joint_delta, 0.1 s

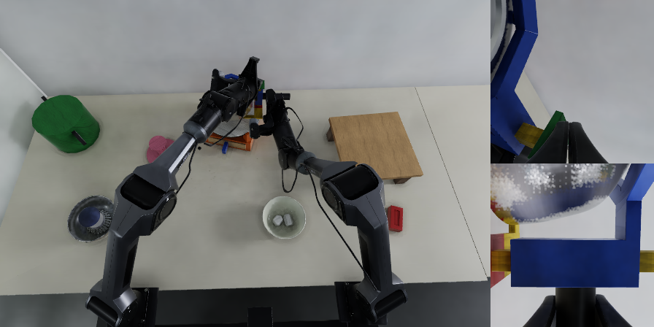R joints 26 131 -75 17 -52 -99, 567 -86 171, 98 21 1, -1 -1 100, 20. L joints -31 132 -120 -3 21 -88, 566 -45 236, 75 -46 -47, 40 -25 88, 0. Camera -1 -2 857, 44 0 -90, -2 -100 -1

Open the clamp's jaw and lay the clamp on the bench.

R500500500500499498480 L498515514501503496500
